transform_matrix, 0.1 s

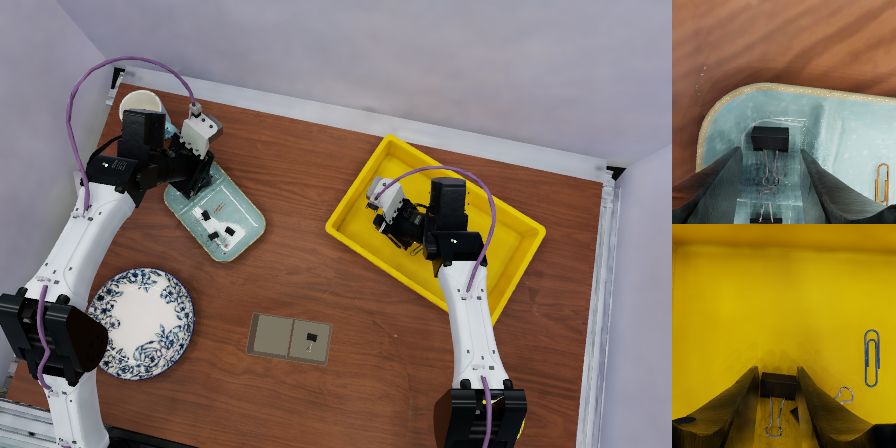R 548 -97 26, 22 72 -65, 95 -30 -1, 19. L 568 292 31, 46 -28 -84, -47 -88 4, 31. Camera 347 -47 882, 20 5 -98, 21 -98 0
right matrix: 0.199 0.955 0.220 0.548 0.623 -0.297 0.723 -0.097 0.756 -0.007 -0.654 0.026; gripper: 0.019
left matrix: 0.754 -0.471 0.459 0.568 -0.380 -0.882 -0.280 0.292 0.536 0.036 -0.843 0.031; gripper: 0.031

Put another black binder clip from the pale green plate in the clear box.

right matrix: 0.202 0.955 0.218 0.547 0.624 -0.297 0.723 -0.098 0.755 -0.010 -0.656 0.029; gripper: 0.000
left matrix: 0.719 -0.504 0.478 0.576 -0.410 -0.863 -0.294 0.285 0.561 0.015 -0.827 0.045; gripper: 0.030
